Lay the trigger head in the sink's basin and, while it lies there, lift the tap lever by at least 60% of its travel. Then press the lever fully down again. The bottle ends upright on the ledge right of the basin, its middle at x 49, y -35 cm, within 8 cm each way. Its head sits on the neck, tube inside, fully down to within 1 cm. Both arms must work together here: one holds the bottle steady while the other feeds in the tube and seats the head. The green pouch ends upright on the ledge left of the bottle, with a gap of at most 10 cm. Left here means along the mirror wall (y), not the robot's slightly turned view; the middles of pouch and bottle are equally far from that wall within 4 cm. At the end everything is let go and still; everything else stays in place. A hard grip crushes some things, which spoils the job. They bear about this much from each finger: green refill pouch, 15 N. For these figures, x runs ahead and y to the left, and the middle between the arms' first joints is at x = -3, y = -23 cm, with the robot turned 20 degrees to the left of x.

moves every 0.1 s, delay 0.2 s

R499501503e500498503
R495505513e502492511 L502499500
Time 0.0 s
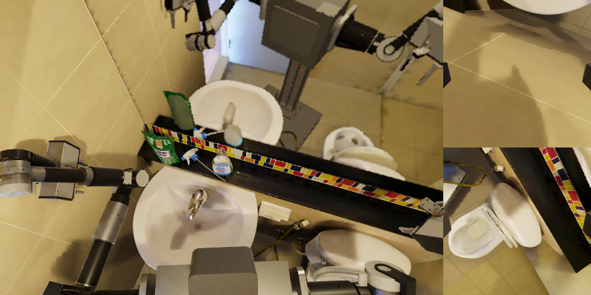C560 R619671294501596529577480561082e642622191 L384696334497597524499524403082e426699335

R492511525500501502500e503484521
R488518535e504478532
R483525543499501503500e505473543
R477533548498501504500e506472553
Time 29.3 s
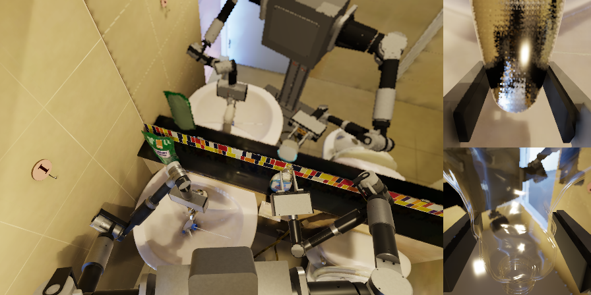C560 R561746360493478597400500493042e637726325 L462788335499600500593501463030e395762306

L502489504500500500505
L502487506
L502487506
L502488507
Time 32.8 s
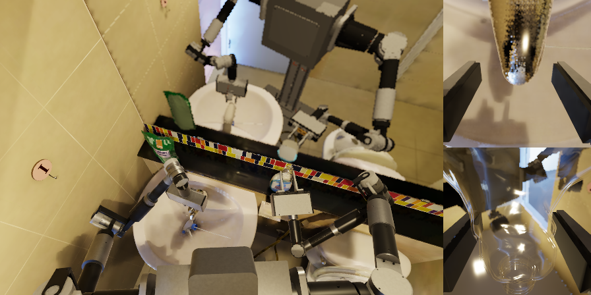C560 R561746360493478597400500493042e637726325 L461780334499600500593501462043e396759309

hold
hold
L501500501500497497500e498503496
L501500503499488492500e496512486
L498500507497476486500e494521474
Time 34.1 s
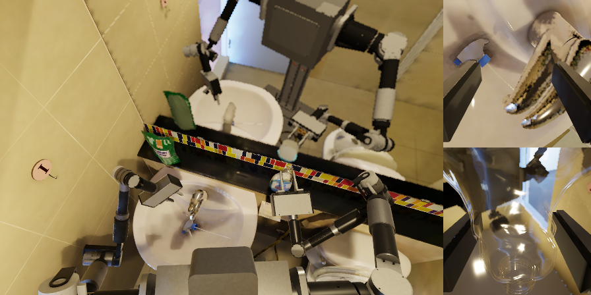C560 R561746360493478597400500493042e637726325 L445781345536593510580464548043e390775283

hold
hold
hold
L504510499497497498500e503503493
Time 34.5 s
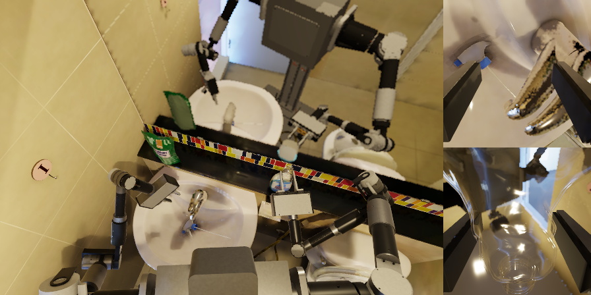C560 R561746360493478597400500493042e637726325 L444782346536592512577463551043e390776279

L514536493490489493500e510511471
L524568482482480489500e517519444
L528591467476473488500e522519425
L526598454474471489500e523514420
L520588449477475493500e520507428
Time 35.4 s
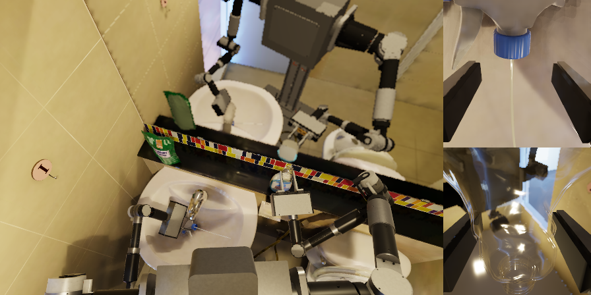C560 R561746360493478597400500493042e637726325 L458832326554584497531483594043e402784241

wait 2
L507506499502499500500e504500495
L521517498505498501500e510499484
L524519494505498501500e512498482
L514509495e507499490
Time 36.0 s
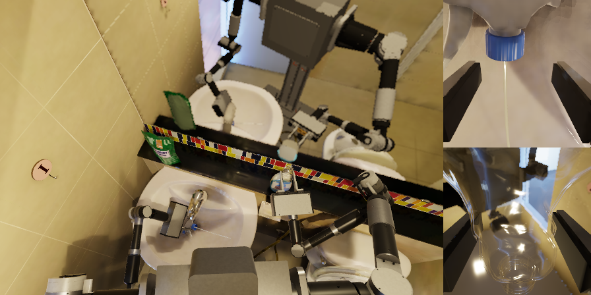C560 R561746360493478597400500493042e637726325 L460833327554584502528480594043e403784239

L503502497
hold
hold
hold
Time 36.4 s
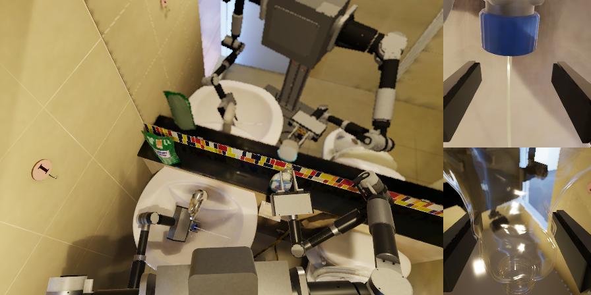C560 R561746360493478597400500493042e637726325 L465837325554584504527478594043e406783235

L498506502
L496511503
L495511503
L495510502
L497506501
L499502500
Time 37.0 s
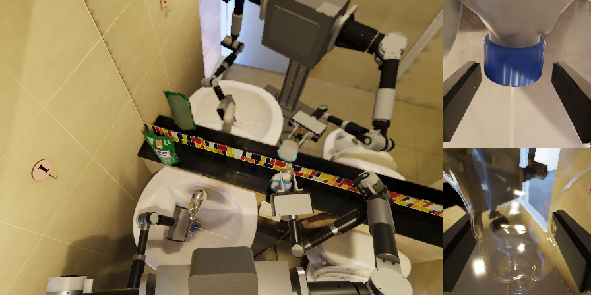C560 R561746360493478597400500493042e637726325 L464841326553584504528478594043e405783235

hold
L499500500500500500495
L500500501500500500495
L500500501500500500489
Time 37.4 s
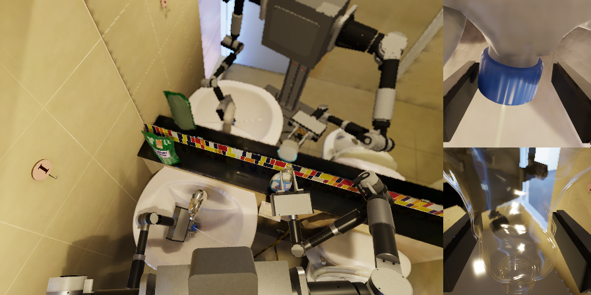C560 R561746360493478597400500493042e637726325 L463842326553584504528478594041e405783235

L500500500500500500489
L500500500500500500489
L500500500500500500495
L500500500500500500495
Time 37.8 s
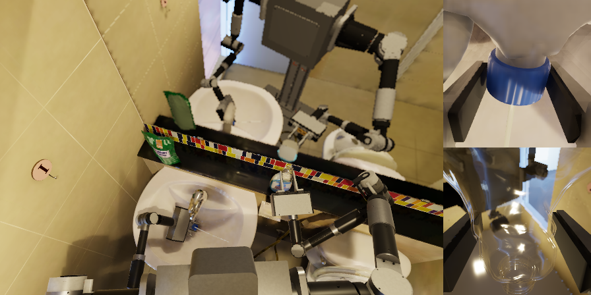C560 R561746360493478597400500493042e637726325 L463842325554584503528479594033e404783235

L498494499500500500495
L496489499500500500505
L495487499
L495487499
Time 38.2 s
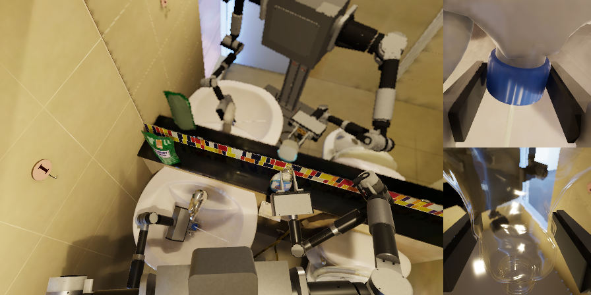C560 R561746360493478597400500493042e637726325 L463841326553584504528478593033e404783235

L495487499
L495487498
L496488498
L498494499
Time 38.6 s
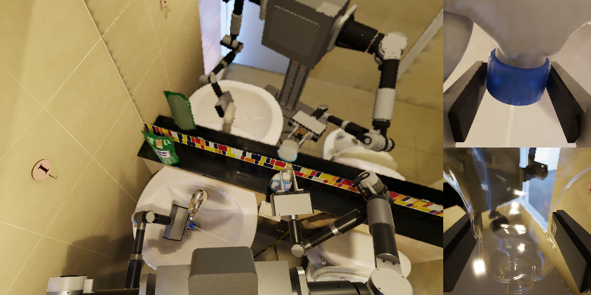C560 R561746360493478597400500493042e637726325 L460835326553584504528478593033e403783235

hold
hold
hold
L496493503e497500504
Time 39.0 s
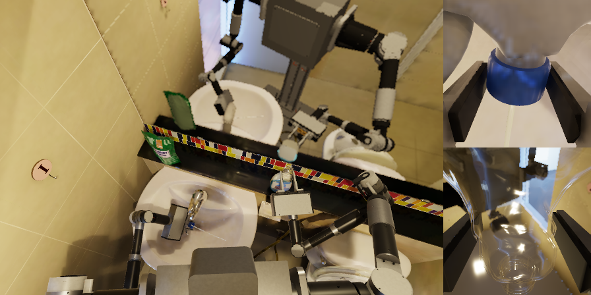C560 R561746360493478597400500493042e637726325 L460832326553584505528477593033e402783236

L484476511503503501500e490501514
L468455518506506503500e482501524
L456437521508507506500e475500535
L449428518510508508500e470498541
L446426511511509510500e468495542
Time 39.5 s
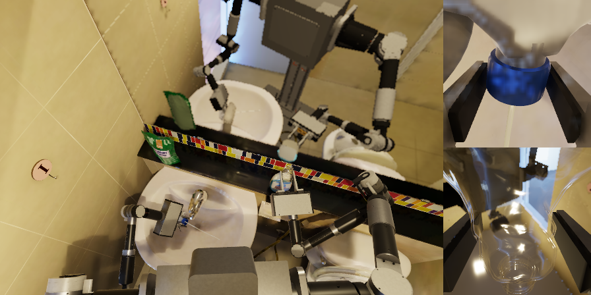C560 R561746360493478597400500493042e637726325 L450819329551586505534475591033e397783242

L447431503511508511500e468492541
L453441497510506512500e471490536
L463457494507505510500e478491529
L478475496504503506500e487494518
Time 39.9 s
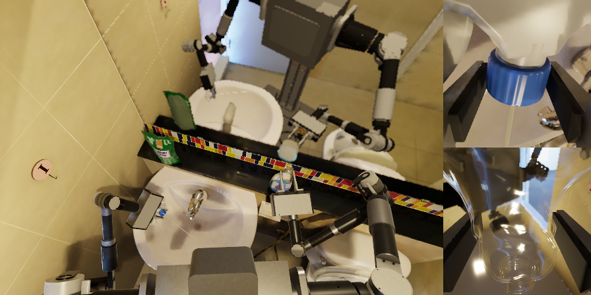C560 R561746360493478597400500493042e637726325 L429790330539592511549470582033e385781258

L491490500502500503500e495497507
L498498501
hold
hold
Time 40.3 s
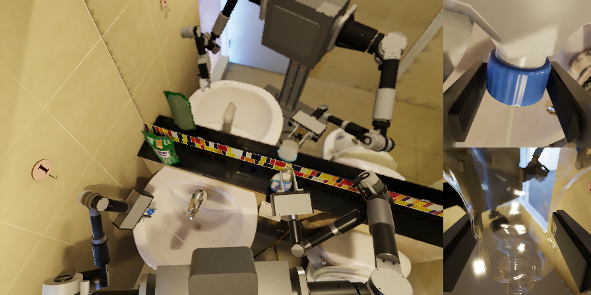C560 R561746360493478597400500493042e637726325 L421780329532594515554469578033e379779265

hold
L505497505501501499500e502500504
L518491519506504498500e508498514
L537480537512507497500e516495528
L556467552517510496500e524490542
L572453562522514495500e530484554
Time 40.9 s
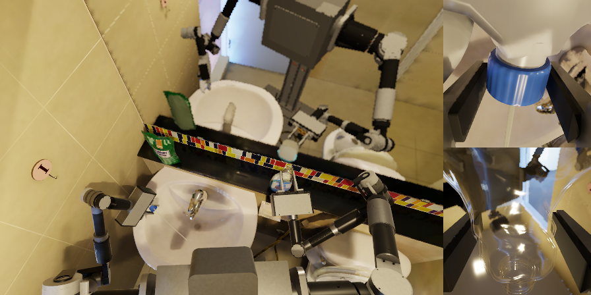C560 R561746360493478597400500493042e637726325 L424779332533593517555466576033e380779267

L586438565526517496500e535476561
L599423562530518498500e539466566
L608411553534519500500e542457567
L613403539537520502500e543448564
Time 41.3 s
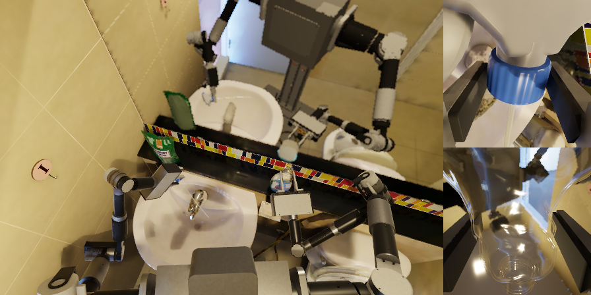C560 R561746360493478597400500493042e637726325 L458756361545579541566440545033e394770291

L616399522538521504500e543440559
L614400504539520506500e543435552
L609407488540519507500e540433542
L600419476539518508500e536433533
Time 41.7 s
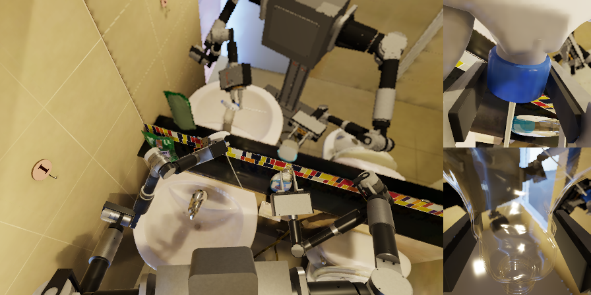C560 R561746360493478597400500493042e637726325 L505716377557553563574434488033e411749317

L588433469536515509500e533437524
L575448466532512509500e529443516
L560462467527510507500e523453510
L542475475520508506500e516466506
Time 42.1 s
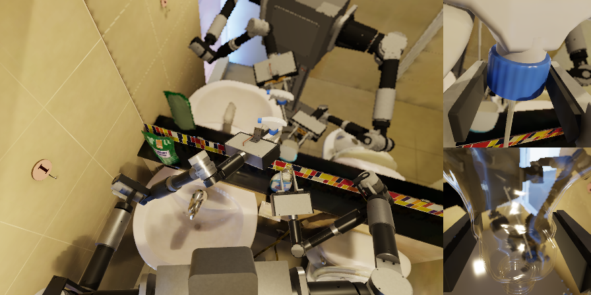C560 R561746360493478597400500493042e637726325 L545684369569524569572464441033e425723330

L524487485512504504500e509480503
L509495494504501501500e504492501
L502499499
hold
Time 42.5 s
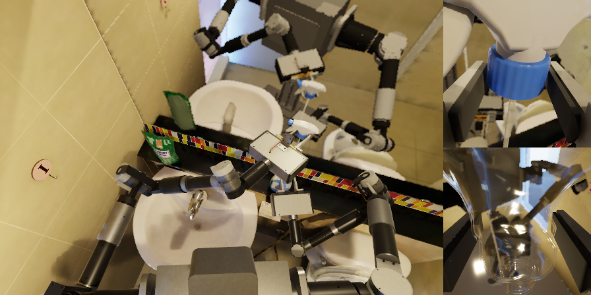C560 R561746360493478597400500493042e637726325 L560674361573513567568486428033e431710333

hold
hold
L500502499499500501500e500499500
L501504497497500502500e503497499
L501503497497500502500e504497499
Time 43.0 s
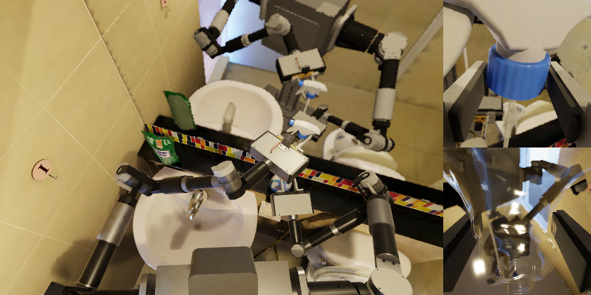C560 R561746360493478597400500493042e637726325 L561674361573513567568486428033e431710333

L501501498e502499499
hold
hold
hold
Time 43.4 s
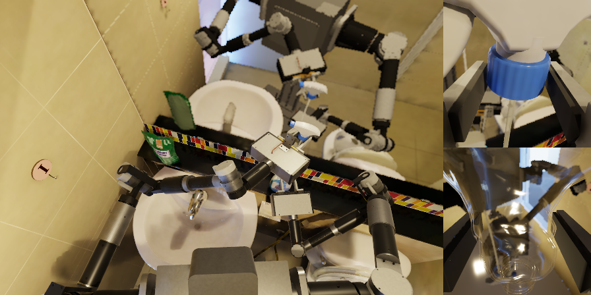C560 R561746360493478597400500493042e637726325 L561675360573516566568485428033e432710333

hold
L500511501e499510498
L501531502e496527494
L502537502e496530492
L501521501e498516495
L500505500
hold
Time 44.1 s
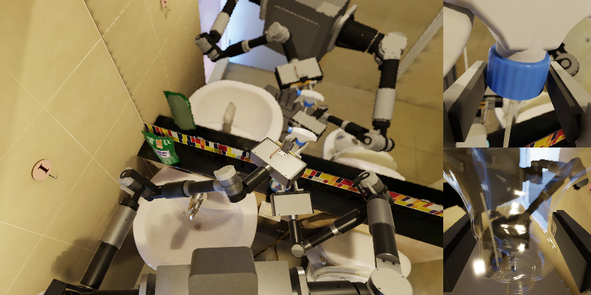C560 R561746360493478597400500493042e637726325 L561686361573517566568485429033e431717331

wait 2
L501512501e500510496
L503539501e498535486
L504560498e497553476
L504553495e498545477
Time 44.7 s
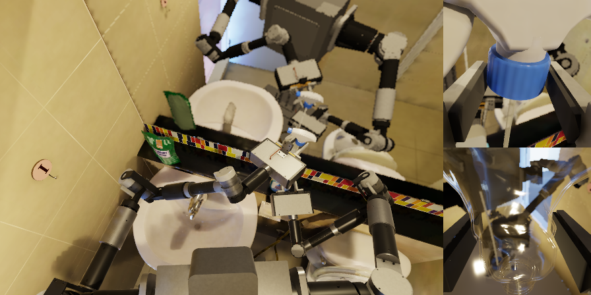C560 R561746360493478597400500493042e637726325 L562689361573515566568486428033e431721329

L502526496e499521488
L500505499
hold
hold
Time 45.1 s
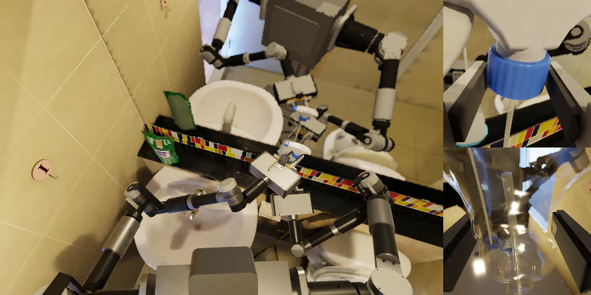C560 R561746360493478597400500493042e637726325 L563706360573517566568485429033e430736322

hold
L501520502e497515491
L502558503e492544471
L502570499e491550464
L501541497e496526479
L500510498
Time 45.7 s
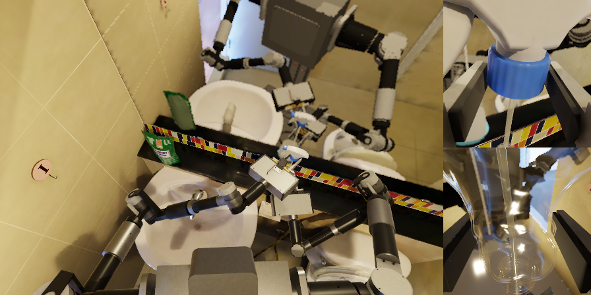C560 R561746360493478597400500493042e637726325 L564719361573516566568486428033e428744317

hold
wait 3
L500506500e499501499
L500516498e496507495
L499519498e496509494
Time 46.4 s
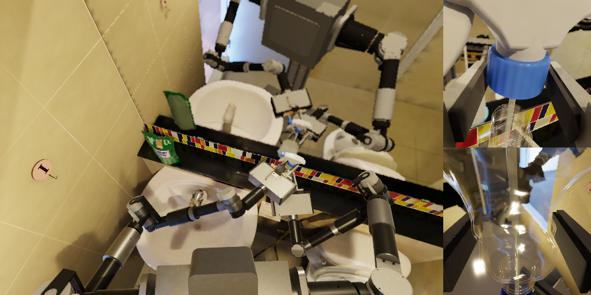C560 R561746360493478597400500493042e637726325 L564726360573517566568486429033e427751312

L499511498e498505496
L500503500
hold
hold
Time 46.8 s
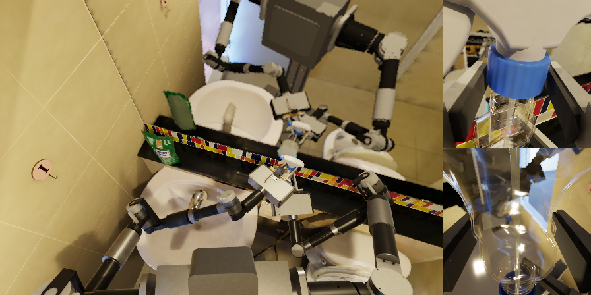C560 R561746360493478597400500493042e637726325 L564731359573517566568486428033e426753311

hold
L500507500e499502499
L500520500e495508494
L500524500e495509492
L500514500e498505496
L500504499
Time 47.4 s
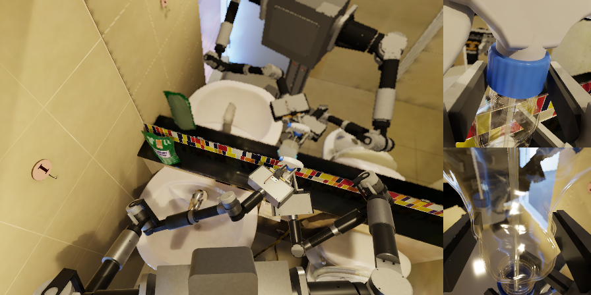C560 R561746360493478597400500493042e637726325 L564735360573516566568486428033e425754310

hold
hold
hold
L500498500500500501514
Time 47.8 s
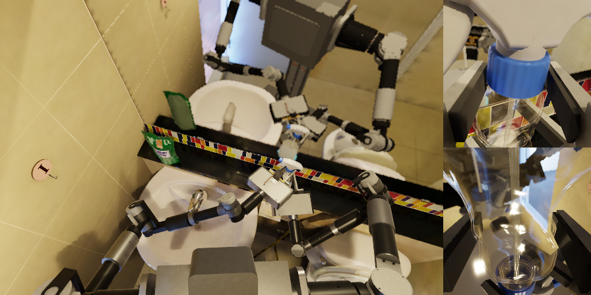C560 R561746360494478597400499493042e637726325 L564737360573516566568486428033e424755309

L501497500500500501506
L501497500e504506492
Le503507491
hold
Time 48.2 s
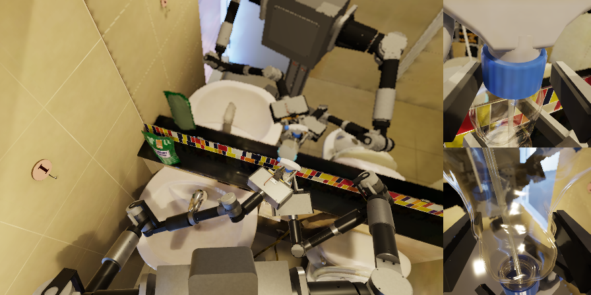C560 R561746360493478597400500493042e637726325 L564737359573517566568486428040e425755308

hold
L493500493e494505498
L476500480e481513493
L463501470e471519489
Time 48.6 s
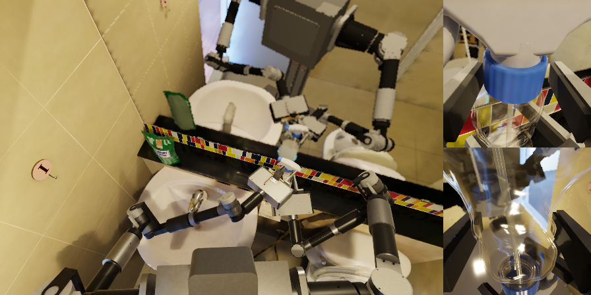C560 R561746360493478597400500493042e637726325 L563736359573517566568486428039e424757306

L468501474e475516490
L486501488e489508494
L497501498
hold
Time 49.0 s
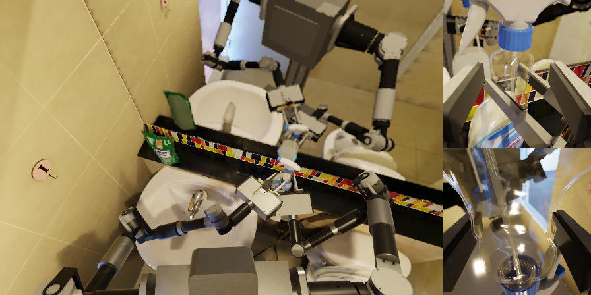C560 R561746360493478597400500493042e637726325 L552736349573517566568486428039e417762303

hold
hold
R500500500500500500527 L500500500500500500540
R500500500500500500527 L500500500500500500540
R500500500500500500508 L500500500500500500517
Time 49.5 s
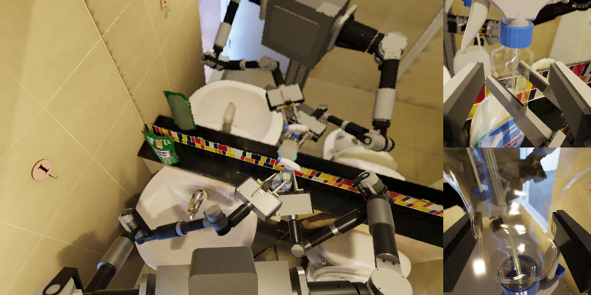C560 R561747360493478597400499493051e637726325 L552736349573517566568486428051e416762303

hold
hold
hold
hold
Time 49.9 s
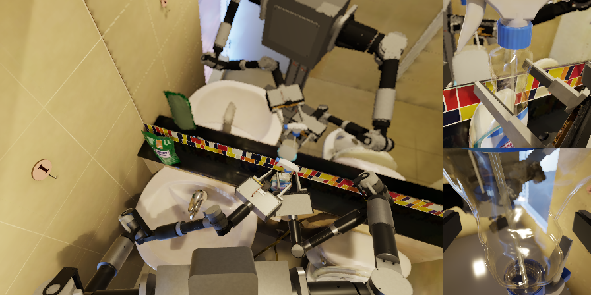C560 R561747360493478597400499493068e636726324 L552737348573517566568486428081e416762303

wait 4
R500500487e496507498
R501500463e491519495
R501501458e489522494
R499503478e494512496
R499501495
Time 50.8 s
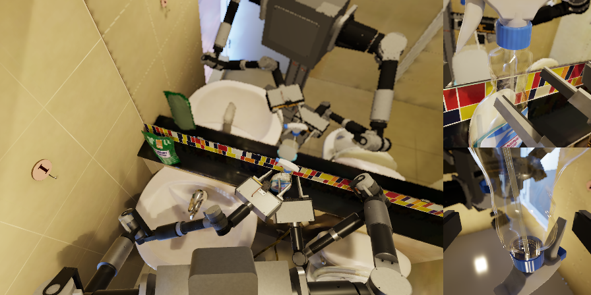C560 R562747351494478597400499493068e635730323 L552737348573517566568486428081e416762303

hold
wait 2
L498501503499498501500e501499501
L492504510498494502500e505497502
L485507518496488504500e510495503
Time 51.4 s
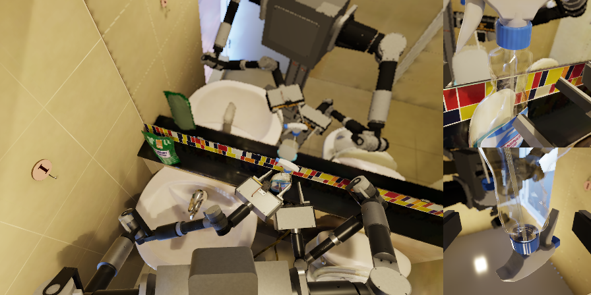C560 R562747348493478597400499493068e634732323 L552737349573518567569486429081e417762303

L477508523495483506500e515492504
L471505523495480505500e517490505
L467503520495479504500e517490505
L468500515495481503500e516491504
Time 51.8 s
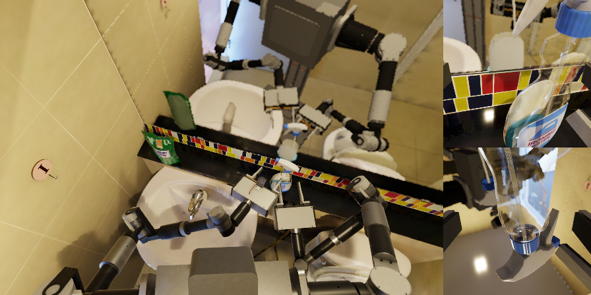C560 R562747348493478597400499493068e634732323 L543741357556527578583487446081e421760304

L474498510497484501500e513492503
L484498505498490500500e508495502
L494499501499497500500e503498501
hold
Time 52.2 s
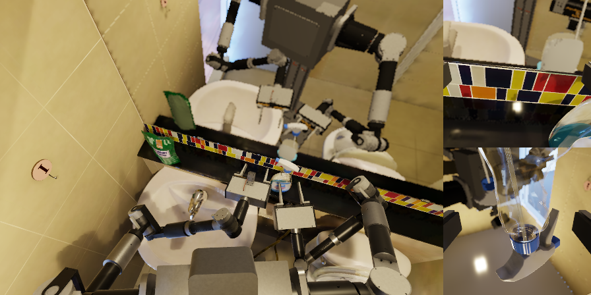C560 R562747348493478597400499493068e634732323 L530741362533534588595487470081e427757306

hold
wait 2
L492502510500495501500e502499501
L468509533499484503500e503496503
L437516557498470505500e504494505
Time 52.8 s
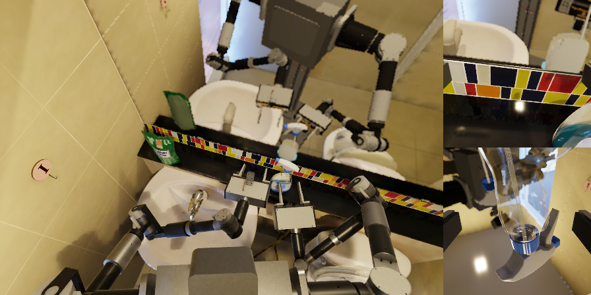C560 R562747348493478597400499493068e634732323 L529742363530534589595488473081e427756306

L408518566498458506500e506491506
L389515557499451507500e507490507
L382510537501448508500e508489508
L390505514504450507500e507489507
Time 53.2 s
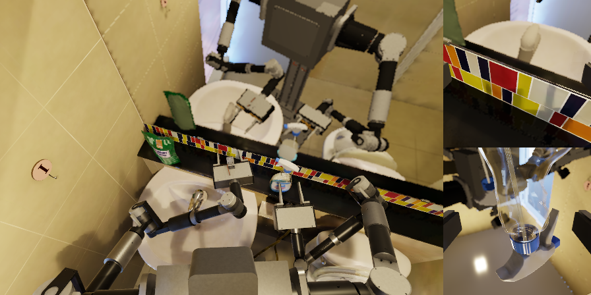C560 R562747348493478597400499493068e634732323 L503747382490537592599494513081e429754308

L409499496505456507500e506490506
L434496488504466506500e505492505
L464497490503480504500e503495503
L487499496501493501500e501498501
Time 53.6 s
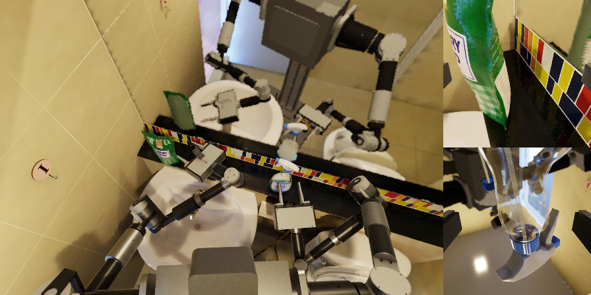C560 R562747348493478597400499493068e634732323 L453750388423528557560501580081e432750311

hold
hold
hold
hold
